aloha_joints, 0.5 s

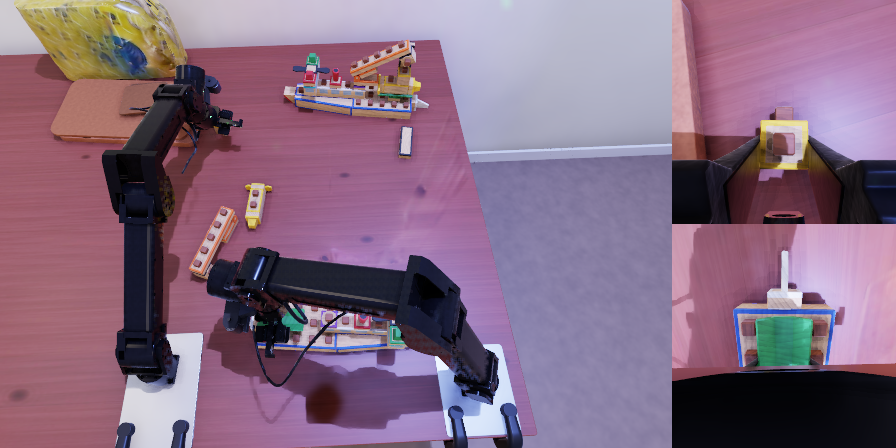R joints 75 119 98 -69 0 -14, 97 78 58, 0 0 -100, 100 -1 0, 44. L joints 0 151 132 -43 7 11, 615 292 25, 49 -10 -86, -21 -98 0, 31. Camera -110 -43 851, 47 2 -88, 4 -100 0
[-0.007, 2.628, 2.309, -0.751, 0.124, 0.188, 0.35, 1.316, 2.077, 1.704, -1.202, -0.001, -0.242, 0.50]

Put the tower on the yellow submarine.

[-0.007, 2.627, 2.309, -0.751, 0.125, 0.188, 0.00, 1.316, 2.077, 1.709, -1.211, 0.006, -0.238, 0.70]
